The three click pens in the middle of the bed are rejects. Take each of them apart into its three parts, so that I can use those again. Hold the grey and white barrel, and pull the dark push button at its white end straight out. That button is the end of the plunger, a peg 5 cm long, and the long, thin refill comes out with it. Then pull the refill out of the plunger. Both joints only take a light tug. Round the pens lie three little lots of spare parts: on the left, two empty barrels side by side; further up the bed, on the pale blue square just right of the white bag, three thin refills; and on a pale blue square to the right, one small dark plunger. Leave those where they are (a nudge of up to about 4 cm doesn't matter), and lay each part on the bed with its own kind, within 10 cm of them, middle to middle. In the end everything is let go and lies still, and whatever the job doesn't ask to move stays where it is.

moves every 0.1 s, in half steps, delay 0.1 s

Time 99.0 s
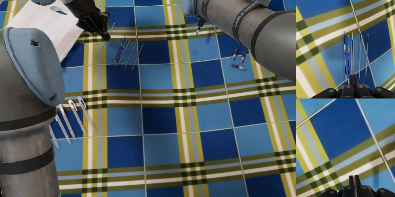C559 R556702439485598510592517464006 L469696420548587485582450474001

R738508376481502471495
R680504402485502478495
R683504390485502478495
R630502419489500486495
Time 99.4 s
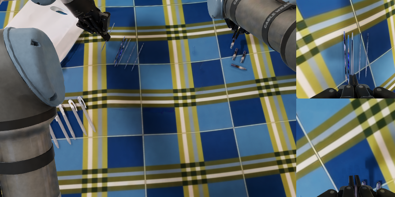C559 R580703427496600503592505462006 L469696420548587485582450474001

R585500444493500490495
R549498467497500494495
R525498482
R513496490
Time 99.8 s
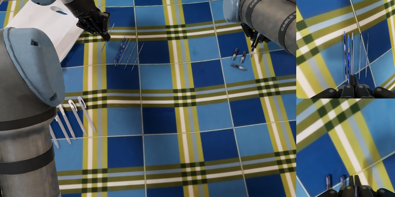C559 R590703421500600500592500462006 L469696420548587485582450474001

R507496496
R504496499
hold
hold
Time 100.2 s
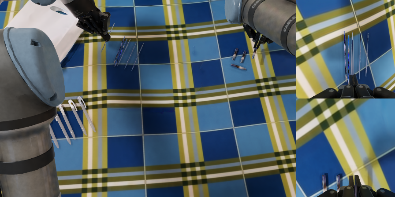C559 R591703420500600500592500462006 L469696420548586485582450474001

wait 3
R499504501 L500506500501500507499
R499506501 L500512503504500513499
R499510501 L501524504508500526499
R499516501 L503532506510500537499
R499522499 L504538507516500546499
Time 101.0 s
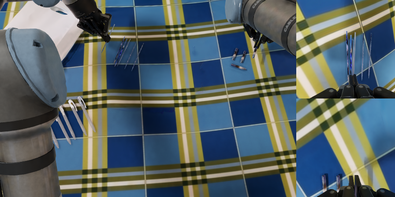C559 R591703420500600501592500462006 L469699420542590486585456473001

R499524499 L504540510517500550499
R499526499 L505542511518500554499
R499526499 L505542511518500554499
R499526499 L505540511518500551499
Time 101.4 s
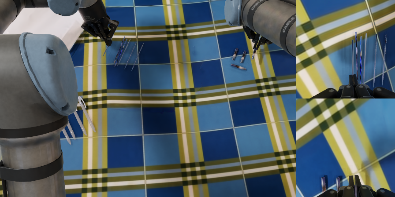C559 R591705420500600501592500462006 L470704421522597492593477470001

R499526499 L504540510517500547499
R499526499 L504536507513500537499
R499526499 L501534504508500526499
R500524497497500500514 L503526503505500514514
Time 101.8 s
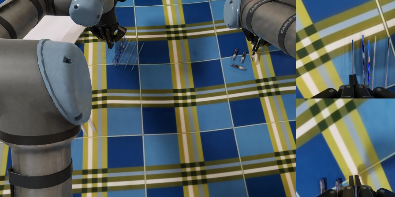C559 R591708420500600501592500462006 L470709422504600499595496469001

R499522496497500500511 L501520501503500509511
R499516496497500500511 L500514500501500504511
R499512499497500500511 L500508500500500503511
R499504499500500500506 L500498500501500501507
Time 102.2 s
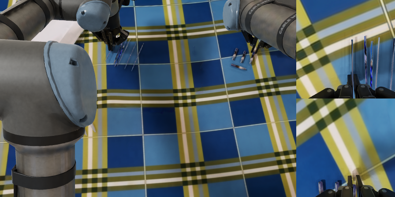C559 R591709420500600500592500462018 L471711422501600500595499469015

R499496499 L500490500
R499482499500500500540 L500478500500500500540
R499470499500500500540 L500466500500500500540
R499460499500500500540 L500454500500500500540
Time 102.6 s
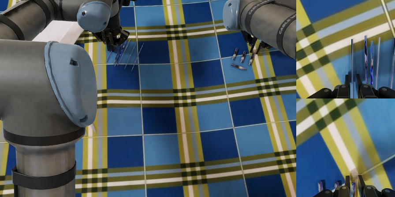C559 R591709420500600500592500462016 L470711422500600500595500469013

R499454499500500500540 L500446503500500500540
R499452501500500500535 L500444503501500501540
R499450501500500500519 L500444503501500501525
R499450501 L500444503501500501510
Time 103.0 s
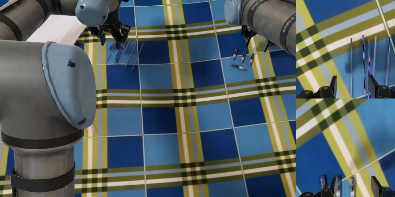C559 R591703420500600500592500462057 L470705422500600499595500469053

R497450500 L501444501501500499508
R499450499 L501442501501500499505
R499450499 L501442501
R499456499 L500450503
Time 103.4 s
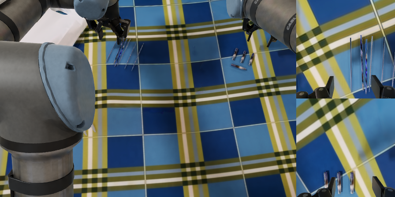C559 R591697420500600500592500462060 L471699422500600499595500469060

R499464501 L500458503
R499474501 L500470503
R499484501 L500478503
R497492500 L499484501
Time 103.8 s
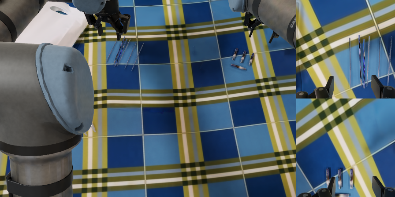C559 R591694420500600500592500462060 L471696422500600500595499469060

R499496499 L499488501
L499490501
L499492501
L500492503
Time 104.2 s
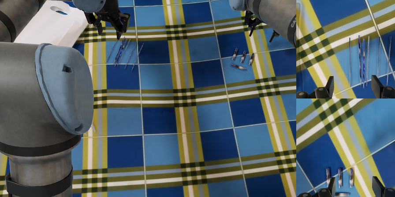C559 R591693420500600500592500462060 L471695422500600500595499469060

L500494503
hold
hold
hold
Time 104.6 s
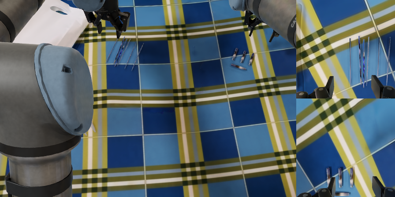C559 R591693420500600500592500462060 L471694422501600500595500469060

hold
hold
hold
hold
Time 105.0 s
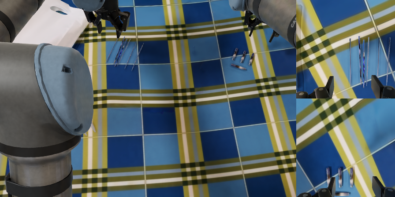C559 R591693420500600500592500462060 L471694422501600500595500469060

hold
hold
hold
hold
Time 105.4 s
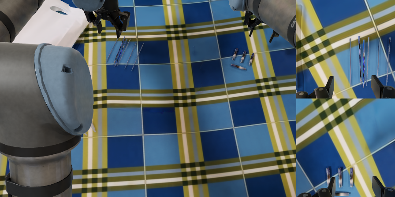C559 R591693420500600500592500462060 L471694422501600500595500469060

hold
hold
hold
hold
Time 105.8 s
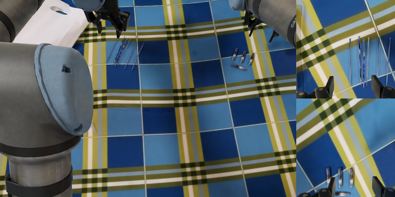C559 R591693420500600500592500462060 L471694422501600500595500469060

done
